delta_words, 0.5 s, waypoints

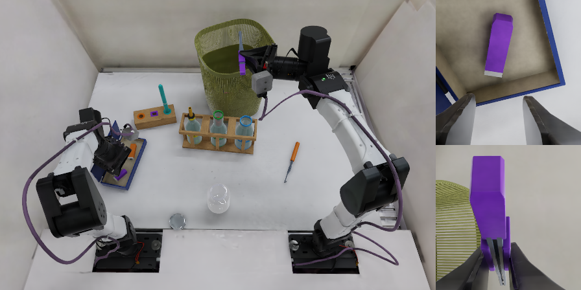R 63 538 581, -95 14 27, -8 -97 22, 14. L -360 866 403, 10 98 17, 86 1 -52, 31. Camera 940, -1 87 50, 100 1 0

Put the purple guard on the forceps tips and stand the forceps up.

R right 0 tipaway 0 close 14 L right 8 down 5 tipnear 12 cw 7 tipleft 11 close 1
